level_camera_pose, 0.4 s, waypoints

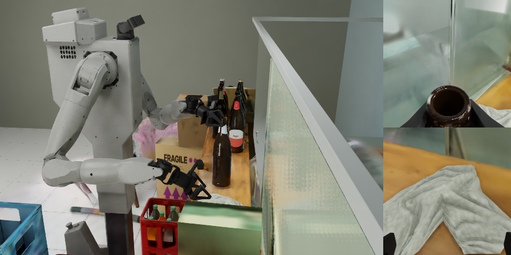R 57 776 1371, 83 54 17, 19 1 -98, 89. L 142 566 1599, 68 20 -70, -72 0 -70, 31. Camera 867, 0 34 94, 100 0 0
R514694593583554517519501402089 L535641650568520430428500430031

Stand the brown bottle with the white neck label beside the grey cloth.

R514694593582554516519501402090 L536643649569519430428500430000
